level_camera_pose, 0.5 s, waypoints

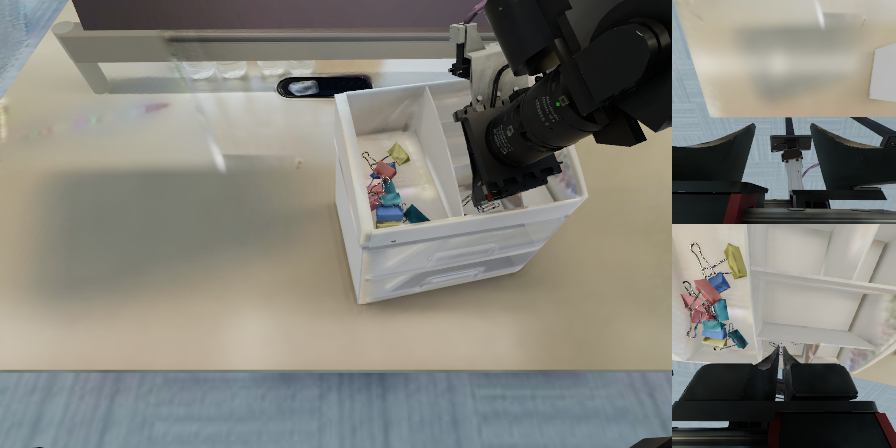R 174 360 261, -10 91 40, 96 -2 29, 6. L -358 238 214, 1 88 47, 100 -1 0, 87. Camera 550, 0 85 52, 100 0 0
R544590315490591540596498529006 L411559303501588547600499500087

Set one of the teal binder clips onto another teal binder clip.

R543593316491593537596499528021
